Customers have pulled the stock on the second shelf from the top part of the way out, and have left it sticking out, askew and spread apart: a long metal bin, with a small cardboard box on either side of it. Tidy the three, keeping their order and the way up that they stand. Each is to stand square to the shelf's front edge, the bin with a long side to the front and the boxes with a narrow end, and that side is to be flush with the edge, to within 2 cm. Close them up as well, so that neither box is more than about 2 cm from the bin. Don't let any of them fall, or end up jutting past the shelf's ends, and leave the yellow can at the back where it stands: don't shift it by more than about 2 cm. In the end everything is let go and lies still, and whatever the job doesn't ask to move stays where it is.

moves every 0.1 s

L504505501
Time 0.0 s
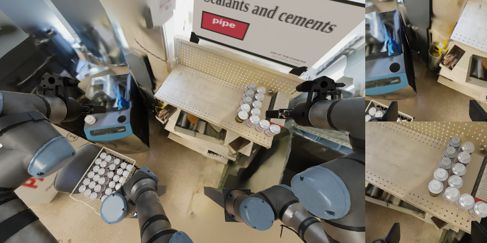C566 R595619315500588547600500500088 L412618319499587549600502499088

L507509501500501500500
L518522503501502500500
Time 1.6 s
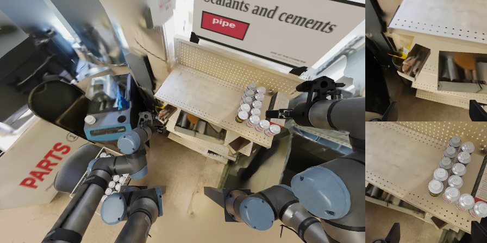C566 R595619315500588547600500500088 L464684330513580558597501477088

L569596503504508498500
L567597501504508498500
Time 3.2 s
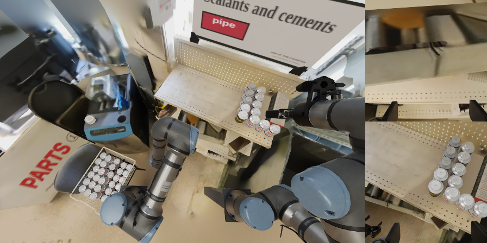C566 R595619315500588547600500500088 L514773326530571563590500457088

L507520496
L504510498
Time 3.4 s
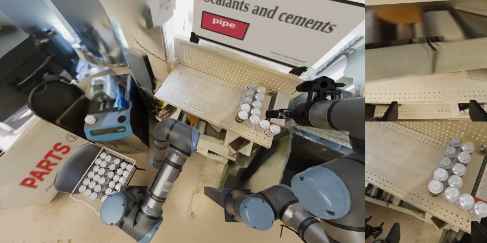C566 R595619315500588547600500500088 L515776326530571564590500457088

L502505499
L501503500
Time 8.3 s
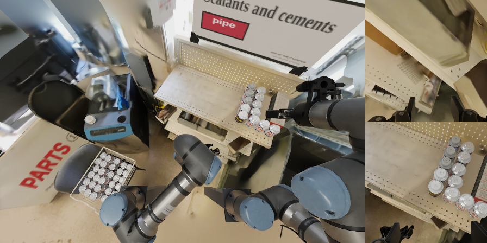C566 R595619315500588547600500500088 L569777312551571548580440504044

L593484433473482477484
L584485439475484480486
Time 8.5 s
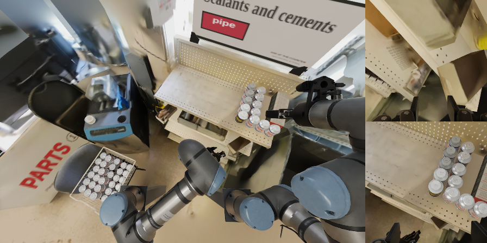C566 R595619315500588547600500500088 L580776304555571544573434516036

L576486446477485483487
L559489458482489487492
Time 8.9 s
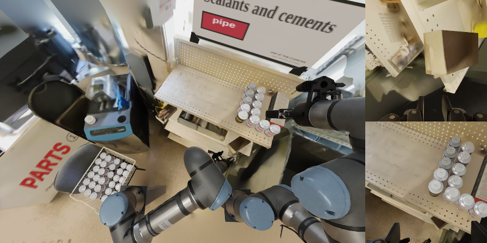C566 R595619315500588547600500500088 L596774293559571539562430534026

L518495488495497497500
L510496494497498498500
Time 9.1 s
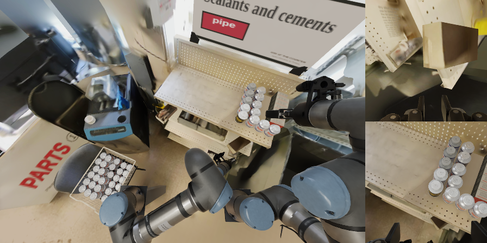C566 R595619315500588547600500500088 L598773291559571538561430537025

L505496497
L503497499
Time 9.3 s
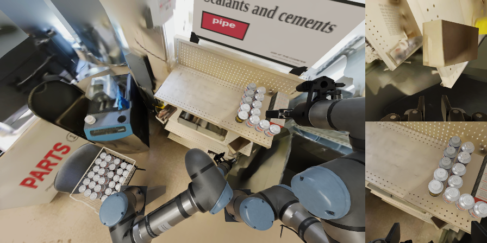C566 R595619315500588547600500500088 L599773291560571538560430538025

L502497500
L502497500
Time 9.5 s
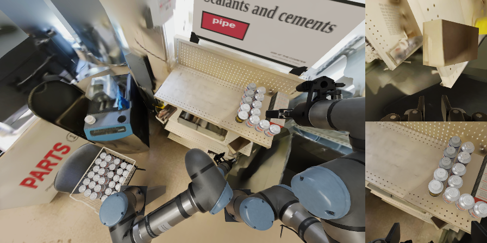C566 R595619315500588547600500500088 L599773291560571538560430538025

L501497501
L501497501
L501497501
L501498501
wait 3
L504503502500498500500
L507508503500496500500
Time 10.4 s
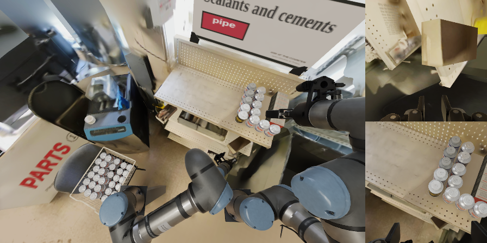C566 R595619315500588547600500500088 L599772291560571538559429538025

L517521508500491500500
L524535511500486501500
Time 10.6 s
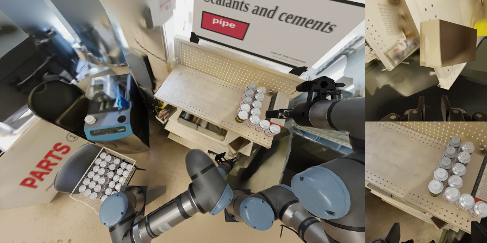C566 R595619315500588547600500500088 L601774292559571540558429540025

L537544518500483501500
L547548525500481501500
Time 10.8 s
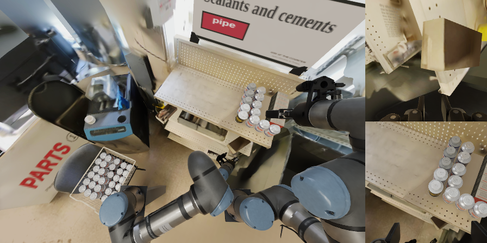C566 R595619315500588547600500500088 L605779294556571544555429544025

L555541531500484500500
L559533536500488500500
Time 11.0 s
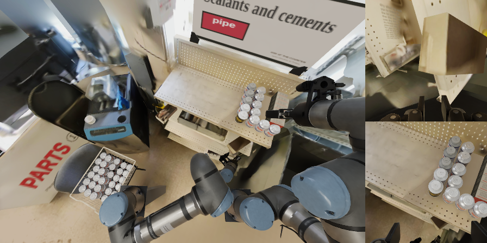C566 R595619315500588547600500500088 L612784298552571548552429548025

L561524539500493500500
L561518541500496500500
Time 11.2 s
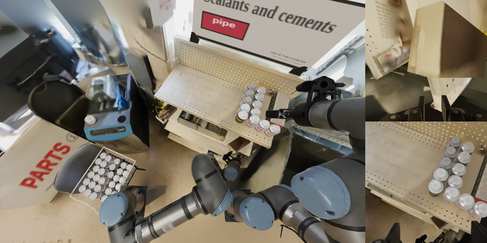C566 R595619315500588547600500500088 L619786303551571549550429550025

L561514542
L561511543
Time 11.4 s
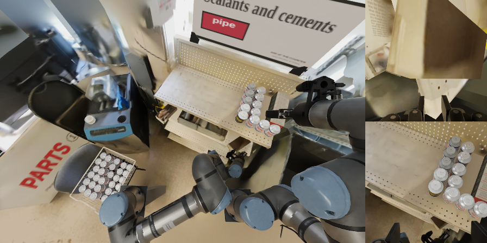C566 R595619315500588547600500500088 L627788308550571550550429550025

L550509543500496501500
L540508541500492501500
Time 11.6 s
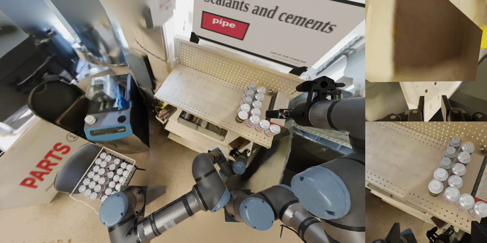C566 R595619315500588547600500500088 L634789313550571550549429551025

L522507535500488501500
L507506529500485501500
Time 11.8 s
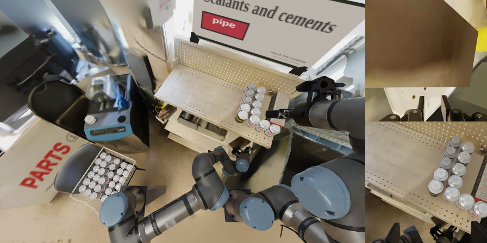C566 R595619315500588547600500500088 L638789318547571553547429553025

L496505524500483501500
L490504521500482500500
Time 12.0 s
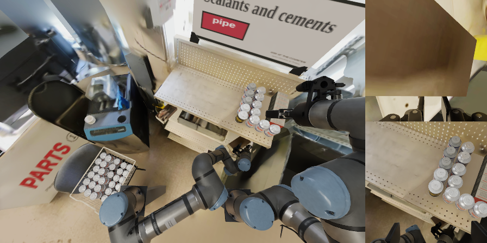C566 R595619315500588547600500500088 L638789321543571556543429556025

L487504519500481500500
L486504518500481500500
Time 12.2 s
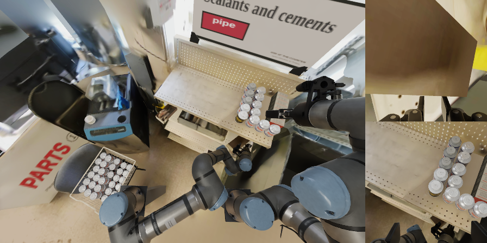C566 R595619315500588547600500500088 L637789323539571559539429559025

L485504518500481500500
L485504518500481501500
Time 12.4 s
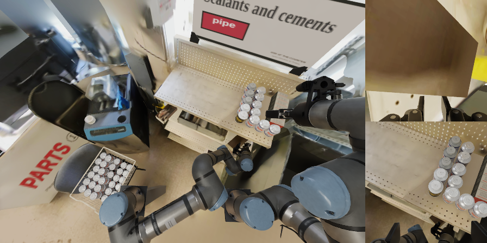C566 R595619315500588547600500500088 L635789326534571562534429562025

L484504518500481501500
L483504519500481501500
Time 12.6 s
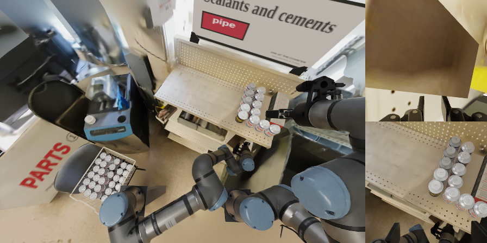C566 R595619315500588547600500500088 L633789328529571564529429565025

L480504522500485501500
L476504526500489500500
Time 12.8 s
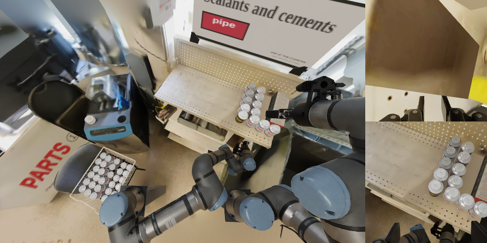C566 R595619315500588547600500500088 L631789330525571566524429566025

L473505528500493500500
L471504531500496500500
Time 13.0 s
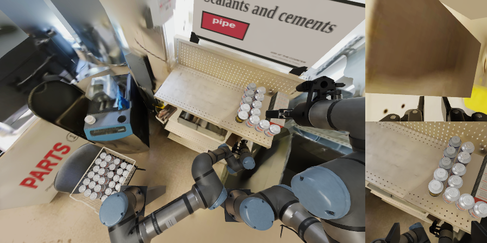C566 R595619315500588547600500500088 L628790334522571567522429567025

L474502528
L478500525
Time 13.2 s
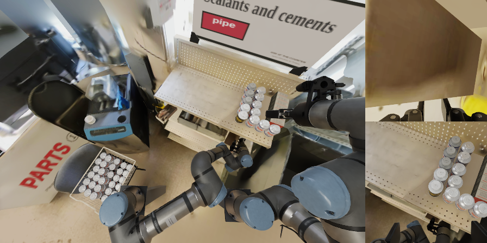C566 R595619315500588547600500500088 L625790337521571567521429567025

L482500521
L485500517
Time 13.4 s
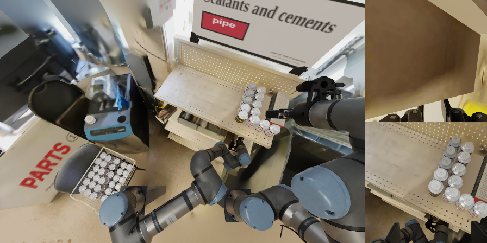C566 R595619315500588547600500500088 L623790340521571567521429567025

L490500507
L495500497
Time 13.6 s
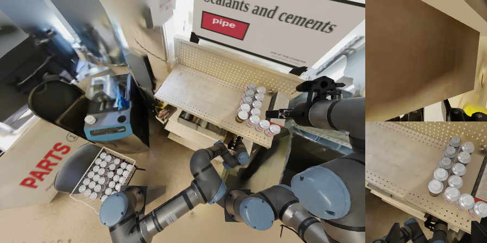C566 R595619315500588547600500500088 L622790341522571567521429567025

L493501480500502500500
L491501465500504500500
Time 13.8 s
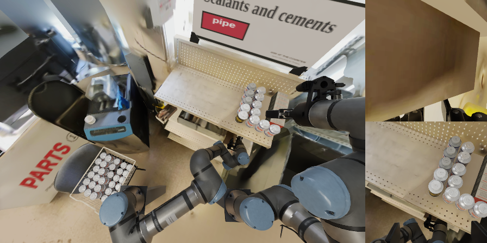C566 R595619315500588547600500500088 L621790340522571567522429567025

L482503448500508500500
L475503437500512500500
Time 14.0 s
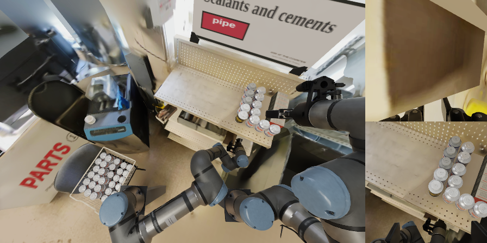C566 R595619315500588547600500500088 L619791334524571567523429567025

L468504430500515500500
L464504426500517500500
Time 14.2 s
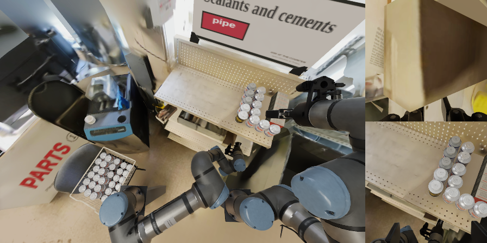C566 R595619315500588547600500500088 L616791326527571565527429565025

L461504424500518500500
L460504423500519500500
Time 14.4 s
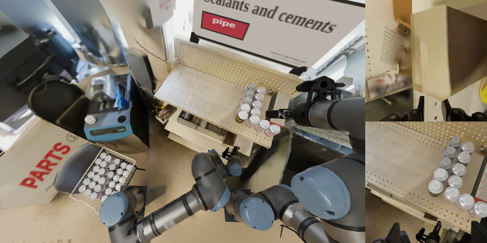C566 R595619315500588547600500500088 L611792317532571563532430563025

L454503435500517500500
L449502448500515500500
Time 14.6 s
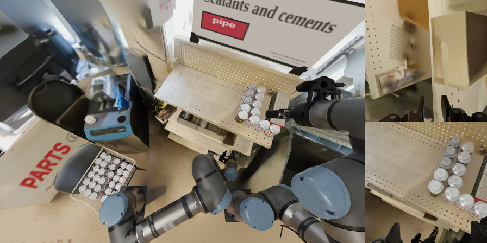C566 R595619315500588547600500500088 L606793308537571560537430561025

L449501474500511500500
L451500496500507500500
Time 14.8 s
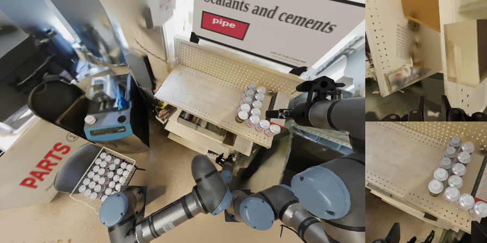C566 R595619315500588547600500500088 L600793304540571558540430559025

L467500516500504500500
L483500529
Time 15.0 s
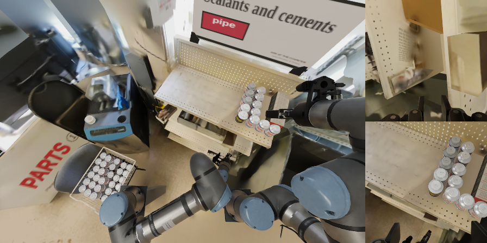C566 R595619315500588547600500500088 L596793305541571557541430558025

L498500535
L507500537
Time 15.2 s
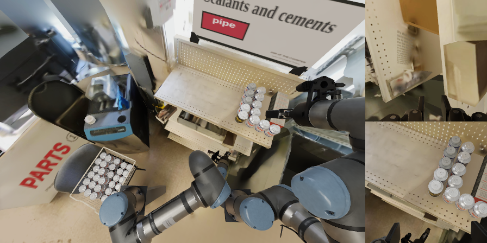C566 R595619315500588547600500500088 L595792309541571557541429558025

L513500537
L514502536
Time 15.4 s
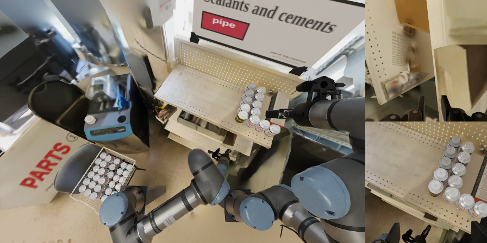C566 R595619315500588547600500500088 L597792314542571557541429558025

L513503531
L511503527
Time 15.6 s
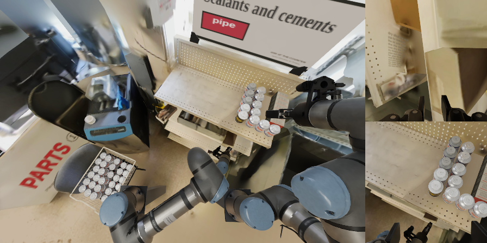C566 R595619315500588547600500500088 L599792318542571557541429558025

L507504519
L504504512
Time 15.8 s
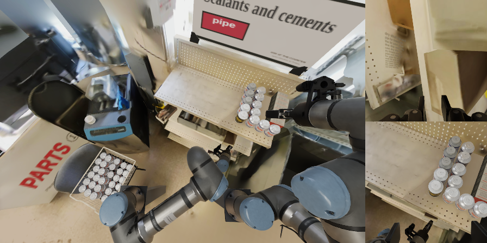C566 R595619315500588547600500500088 L600792321542571557541429558025

L501504506
L500504503
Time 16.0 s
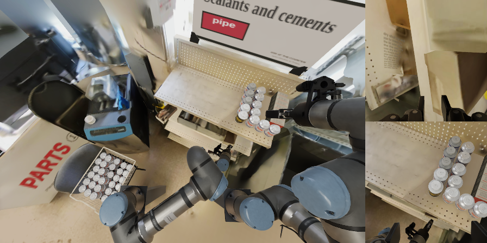C566 R595619315500588547600500500088 L600792322542571557541429558025

L499503501
L498503500
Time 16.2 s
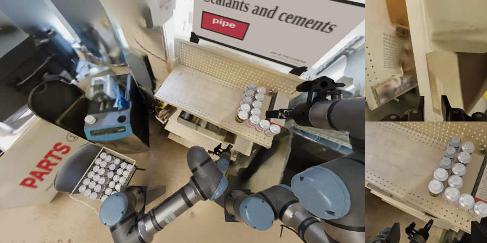C566 R595619315500588547600500500088 L600792322542571557541429558025

L498503499
L498503499
L498503499
L498503499
L498503499
L498503499
L498503499
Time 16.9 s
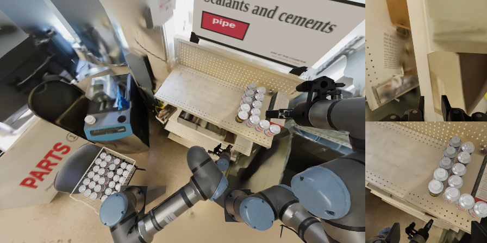C566 R595619315500588547600500500088 L600792322541571557541430558025

L499502500
hold
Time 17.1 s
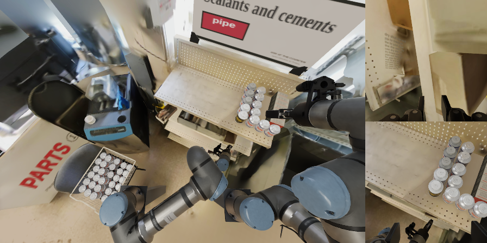C566 R595619315500588547600500500088 L600793322541571557541430558025

hold
hold
